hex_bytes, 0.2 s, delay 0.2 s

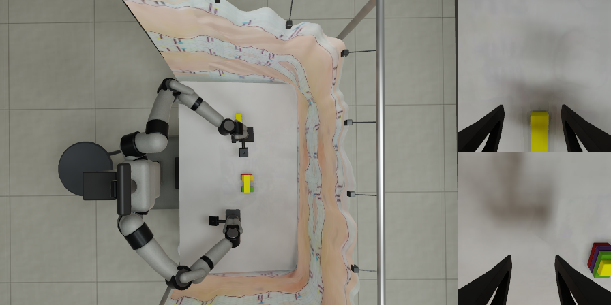R 2 1887 -300, 1 100 0, -1 0 100, 44. L 45 1921 80, 0 98 -18, -100 -1 -5, 58. Camera 1991, -1 100 1, 100 1 0

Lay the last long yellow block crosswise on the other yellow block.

8008008008008008008177468167F87FF7987F657D
